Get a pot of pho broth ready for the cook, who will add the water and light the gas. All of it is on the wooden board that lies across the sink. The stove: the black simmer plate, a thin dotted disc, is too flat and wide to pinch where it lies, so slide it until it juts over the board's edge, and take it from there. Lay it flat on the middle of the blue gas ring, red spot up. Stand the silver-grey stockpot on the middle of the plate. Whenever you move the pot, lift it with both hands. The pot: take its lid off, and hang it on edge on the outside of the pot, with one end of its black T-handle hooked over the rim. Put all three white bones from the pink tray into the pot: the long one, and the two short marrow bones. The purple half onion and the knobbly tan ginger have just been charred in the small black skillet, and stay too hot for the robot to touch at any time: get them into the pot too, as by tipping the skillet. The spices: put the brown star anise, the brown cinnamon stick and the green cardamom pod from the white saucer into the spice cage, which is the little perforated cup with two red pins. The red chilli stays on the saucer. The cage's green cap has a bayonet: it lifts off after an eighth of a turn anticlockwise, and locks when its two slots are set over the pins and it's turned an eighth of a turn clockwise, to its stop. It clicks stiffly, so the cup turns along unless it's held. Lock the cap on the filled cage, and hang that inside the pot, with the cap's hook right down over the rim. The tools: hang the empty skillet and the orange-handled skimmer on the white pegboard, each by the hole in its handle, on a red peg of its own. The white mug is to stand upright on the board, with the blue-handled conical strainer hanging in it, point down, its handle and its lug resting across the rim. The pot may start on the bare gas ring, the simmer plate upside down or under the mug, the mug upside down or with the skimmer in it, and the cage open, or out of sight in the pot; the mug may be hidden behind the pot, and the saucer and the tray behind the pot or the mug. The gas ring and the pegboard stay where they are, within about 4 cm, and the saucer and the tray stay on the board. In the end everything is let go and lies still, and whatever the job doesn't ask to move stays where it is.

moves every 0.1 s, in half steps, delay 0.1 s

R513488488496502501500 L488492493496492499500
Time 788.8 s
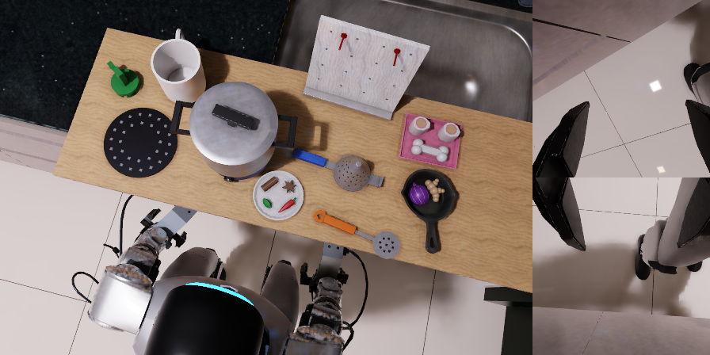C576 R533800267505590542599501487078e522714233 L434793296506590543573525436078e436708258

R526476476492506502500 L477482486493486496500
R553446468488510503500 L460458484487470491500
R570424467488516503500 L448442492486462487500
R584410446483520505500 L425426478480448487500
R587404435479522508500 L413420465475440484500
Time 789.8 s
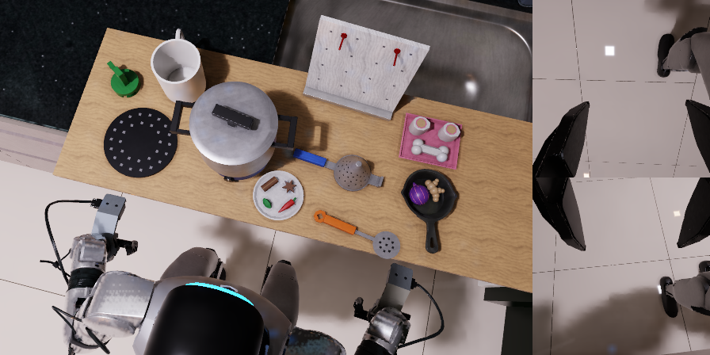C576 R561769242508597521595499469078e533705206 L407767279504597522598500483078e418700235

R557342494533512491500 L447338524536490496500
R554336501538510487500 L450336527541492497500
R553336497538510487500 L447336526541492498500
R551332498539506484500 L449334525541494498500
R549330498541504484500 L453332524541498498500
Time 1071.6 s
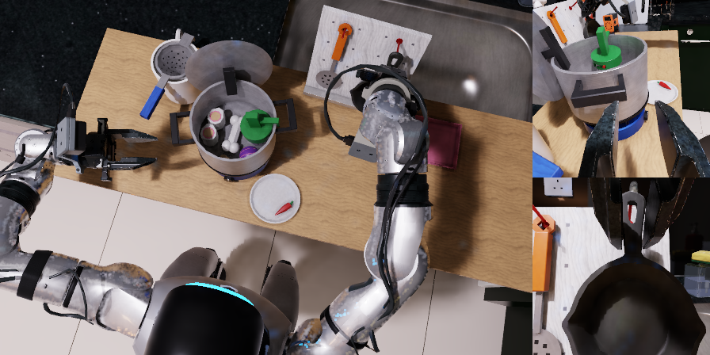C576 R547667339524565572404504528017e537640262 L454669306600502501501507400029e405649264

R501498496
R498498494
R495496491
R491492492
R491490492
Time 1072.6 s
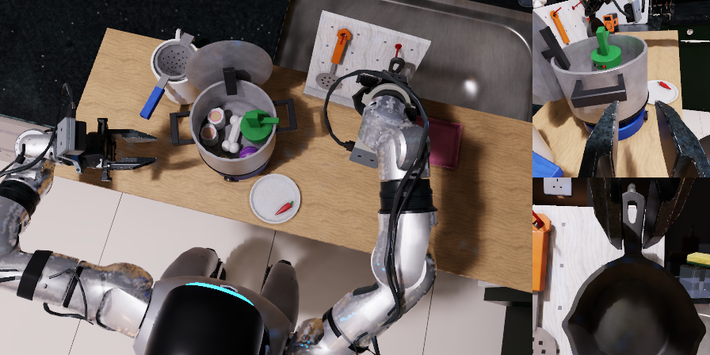C576 R547666336526565571405506529017e538639260 L454669306600502501501507400029e405649264

R492492500
R492492500
R492492500
R492492500
R492492500
R492494500
R492494502
R492494502
R492492502
R492494500
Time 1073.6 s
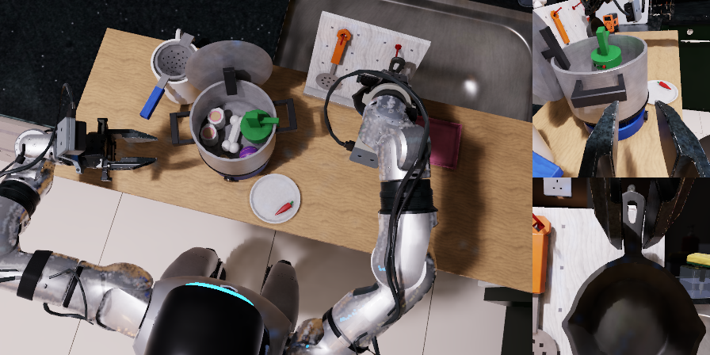C576 R547666336526565571405506529017e538639260 L454669306600502501501507400029e405649264

R492494500
R492494500
R492494502
R492494502
R492494500
R492494500
R492494500
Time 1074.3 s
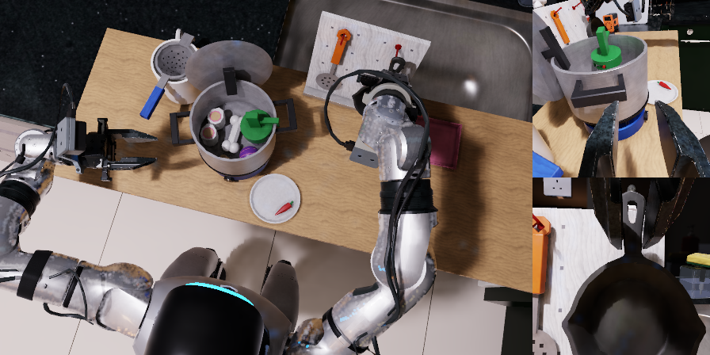C576 R547666336526565571405506529017e538639260 L454669306600502501501507400029e405649264

R492494502
R492494502
R492494502
R492494500
R492494500
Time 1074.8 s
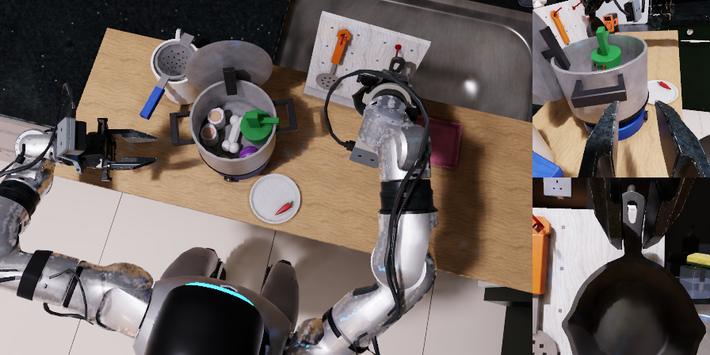C576 R547666336526565571405506529017e538639260 L454669306600502501501507400029e405649264

R492496500
R492494502
R490492503
R490492503
R490492503
R490492503
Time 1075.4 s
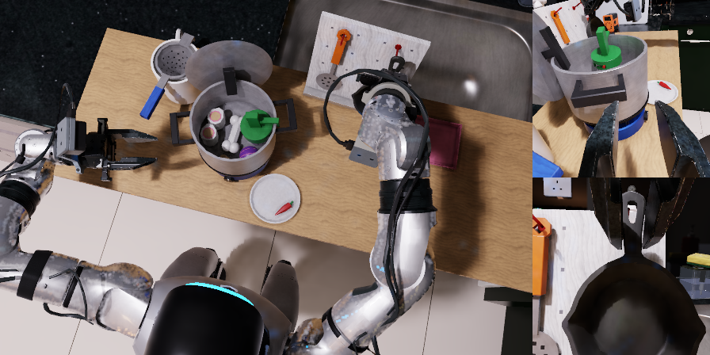C576 R547665336526565571405506529017e538639260 L454669306600502501501507400029e405649264

R490494503
R492496500
R492496500
R492496500
R494496500
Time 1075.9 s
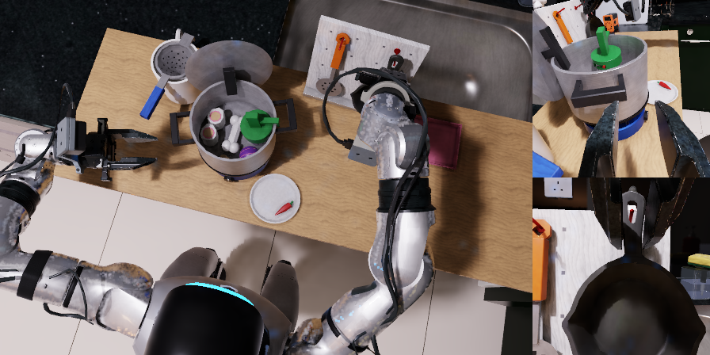C576 R546665337526565571404506529017e538639260 L454669306600502501501507400029e405649264

R494496500
R492496500
R494494500
R494496500
R494496500
R494494500
R494494500
R494496500
R494496500
R494494500
R494494500
R494496500
R494496500
R494494500
R494494500
R494494502
R494494502
R494494500
R494496500
R494496500
R494496500
R494496500
R496498501
R497498505
R500498508
R502502508
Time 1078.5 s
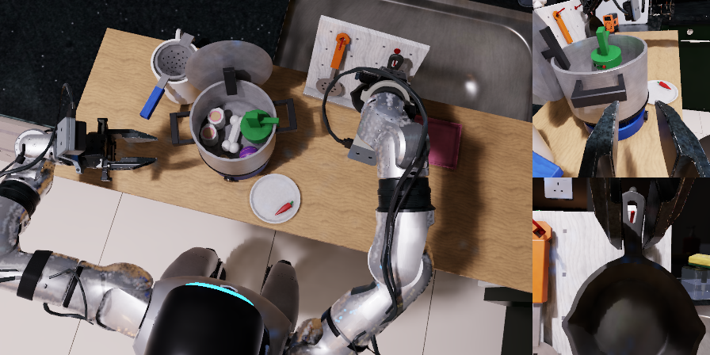C576 R546665337525565572404505529017e537639261 L454669306600502501501507400029e405649264

R503504510
R505506509
R509506510
R505506509
R506504505
